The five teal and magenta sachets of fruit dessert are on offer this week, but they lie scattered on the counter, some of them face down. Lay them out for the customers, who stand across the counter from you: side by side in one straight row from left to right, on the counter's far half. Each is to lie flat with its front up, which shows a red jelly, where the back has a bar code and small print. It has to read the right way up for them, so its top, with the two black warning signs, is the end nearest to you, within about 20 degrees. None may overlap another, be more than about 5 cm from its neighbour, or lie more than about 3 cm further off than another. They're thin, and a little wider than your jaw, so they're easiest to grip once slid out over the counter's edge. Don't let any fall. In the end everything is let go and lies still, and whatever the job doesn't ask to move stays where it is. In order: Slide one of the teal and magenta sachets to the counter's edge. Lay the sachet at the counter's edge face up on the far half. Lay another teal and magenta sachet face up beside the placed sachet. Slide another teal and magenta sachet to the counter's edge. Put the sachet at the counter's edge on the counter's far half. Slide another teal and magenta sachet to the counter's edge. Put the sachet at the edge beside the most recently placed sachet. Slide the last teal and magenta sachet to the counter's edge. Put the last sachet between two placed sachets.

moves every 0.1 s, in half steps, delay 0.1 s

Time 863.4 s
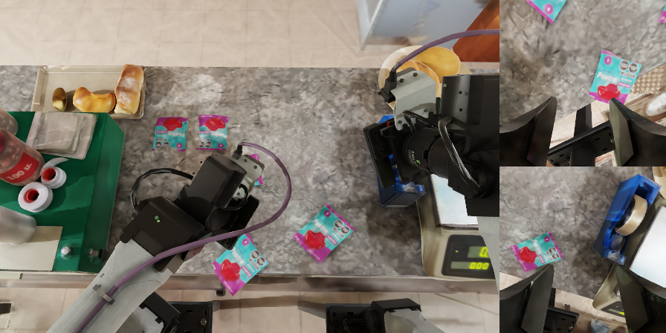C568 R551632305484579559585481549069 L477653287522589540586502449061

R361560483540420472500 L394376528500466498500
R361556471541422476505 L392386534500464500500
R362556463543424480505 L388392540500462500500
R366554453545426484505 L392404542500464500500
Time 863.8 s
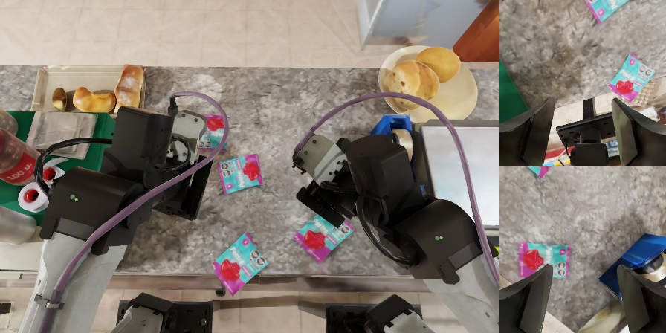C568 R527646296465574558551463578073 L459633295511588547596503472063

R367552443549426489500 L396414542502464498500
R369546433550426495500 L408430537504470498500
R370542425552426501500 L418440534506472498500
R378540413552424507500 L437454525504480498500
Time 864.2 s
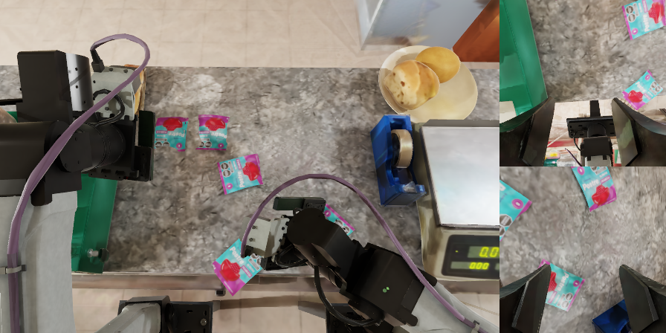C568 R507659280445567550509446584075 L442622303501587549600503493063

R383540402551424511500 L449464519504484498500
R401540399547426513500 L469476510504490498500
R415538399543430514500 L486482505
R438538417535442512500 L494484504
